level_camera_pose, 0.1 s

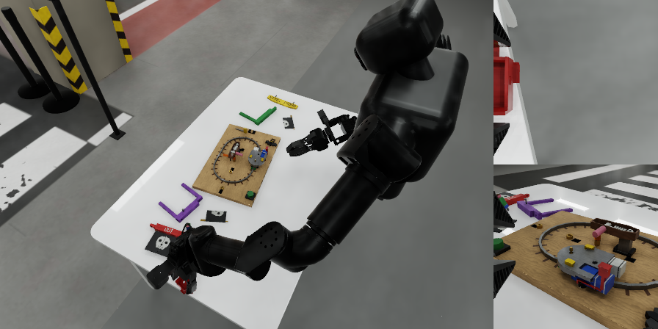R 179 940 832, -87 48 -8, 47 87 12, 29. L -219 1063 329, -17 97 -19, -76 0 65, 64. Camera 1082, 0 78 63, 100 0 0
R545735458413548492547587512029 L445766332483597481424500565064

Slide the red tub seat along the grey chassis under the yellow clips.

R545735458413548492547588513030 L445766332483597481424500565060
